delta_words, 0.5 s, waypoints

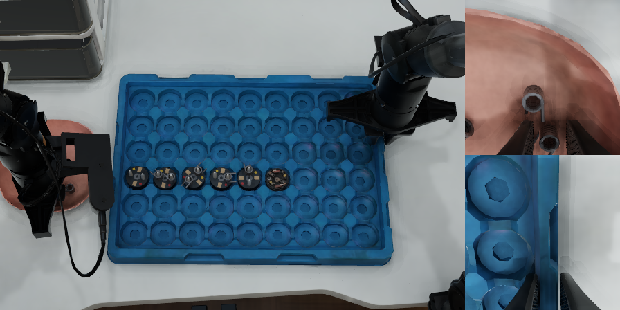R 203 940 448, 0 100 1, 100 0 -1, 12. L -241 951 365, 0 100 0, 13 0 -99, 19. Camera 970, 0 91 40, 100 0 0

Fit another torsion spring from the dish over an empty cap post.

R right 0 tipaway 0 close 12 L down 1 ccw 1 close 14
